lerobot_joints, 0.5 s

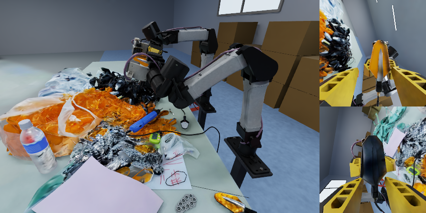R joints 13 93 92 -29 -59 43, 375 4 365, 24 94 -26, 28 -32 -90, 44. L joints -7 100 63 68 67 -103, 396 30 355, 23 -95 20, -30 13 95, 70. Camera 421 641 503, -11 -87 -49, -99 13 -1
{"right_j1.pos": 13.2, "right_j2.pos": 93.2, "right_j3.pos": 92.0, "right_j4.pos": -28.6, "right_j5.pos": -58.6, "right_j6.pos": 43.3, "right_grip.pos": 47, "left_j1.pos": -7.0, "left_j2.pos": 100.2, "left_j3.pos": 62.9, "left_j4.pos": 67.7, "left_j5.pos": 67.0, "left_j6.pos": -103.5, "left_grip.pos": 74}

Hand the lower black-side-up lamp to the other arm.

{"right_j1.pos": 13.2, "right_j2.pos": 93.2, "right_j3.pos": 92.0, "right_j4.pos": -28.6, "right_j5.pos": -58.5, "right_j6.pos": 43.3, "right_grip.pos": 35, "left_j1.pos": -9.1, "left_j2.pos": 100.8, "left_j3.pos": 66.0, "left_j4.pos": 63.6, "left_j5.pos": 63.5, "left_j6.pos": -100.1, "left_grip.pos": 75}
